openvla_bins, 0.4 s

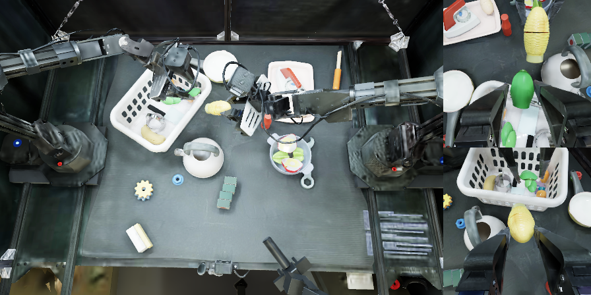R 13 -104 805, -71 -6 70, 38 -87 31, 30. L -77 -152 833, 69 38 61, -26 93 -27, 32. Camera 925, -1 -32 -95

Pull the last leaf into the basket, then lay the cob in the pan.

126 93 131 137 114 136 0 113 119 144 144 105 125 2
